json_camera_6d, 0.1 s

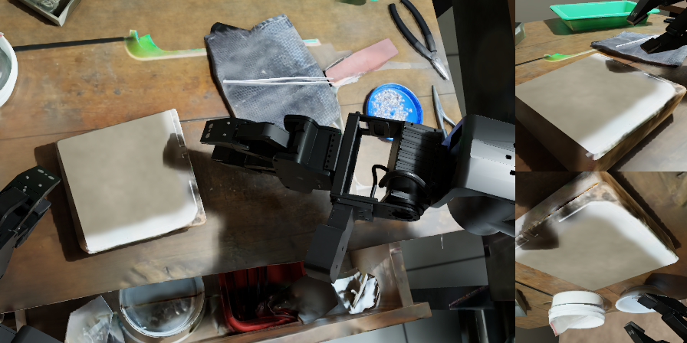R -44 -34 697, -94 -16 31, -22 -42 -88, 37. L -226 21 630, 33 -55 77, -45 62 64, 36. Camera 730, 27 -21 -94
{"right": {"position": [-0.044, -0.034, 0.697], "rotation": [-0.270, 0.895, -0.356, -0.219, -0.417, -0.882], "gripper": 0.037}, "left": {"position": [-0.226, 0.021, 0.630], "rotation": [0.829, 0.557, 0.043, -0.450, 0.621, 0.642], "gripper": 0.036}}

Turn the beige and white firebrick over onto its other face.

{"right": {"position": [-0.056, -0.029, 0.706], "rotation": [-0.218, 0.959, -0.179, -0.255, -0.234, -0.938], "gripper": 0.037}, "left": {"position": [-0.219, 0.023, 0.647], "rotation": [0.735, 0.657, 0.169, -0.593, 0.502, 0.630], "gripper": 0.037}}
